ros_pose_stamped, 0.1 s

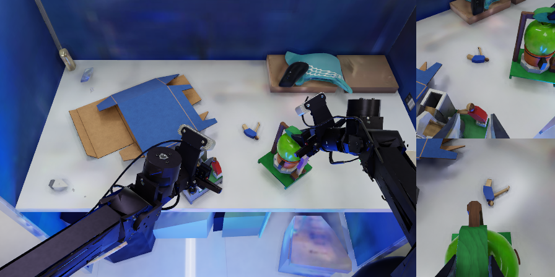R 459 -250 181, 60 47 -65, 57 -82 -6, 22. L 387 -14 212, 70 -57 -44, -63 -78 1, 23. Camera -6 3 854, 57 -3 -82, -6 -100 0
right_pose: {position: {x: 0.4587, y: -0.2503, z: 0.1811}, orientation: {x: -0.869, y: -0.263, z: -0.392, w: 0.151}}
right_gripper: {position: 0.0219}
left_pose: {position: {x: 0.3866, y: -0.0136, z: 0.2123}, orientation: {x: 0.800, y: -0.282, z: 0.498, w: 0.180}}
left_gripper: {position: 0.0235}

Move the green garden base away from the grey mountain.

right_pose: {position: {x: 0.4807, y: -0.2781, z: 0.2114}, orientation: {x: -0.858, y: -0.227, z: -0.447, w: 0.110}}
right_gripper: {position: 0.0000}
left_pose: {position: {x: 0.3866, y: -0.0139, z: 0.2124}, orientation: {x: 0.800, y: -0.282, z: 0.498, w: 0.180}}
left_gripper: {position: 0.0240}
